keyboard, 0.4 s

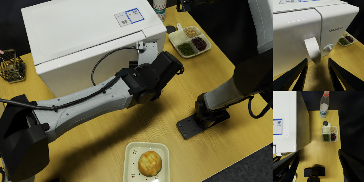R 173 400 532, -19 88 44, 92 -1 40, 98. L 23 534 402, -5 52 85, 100 0 6, 53. Camera 716, 0 87 49, 100 0 0

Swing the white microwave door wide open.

L> a1 w10 x1
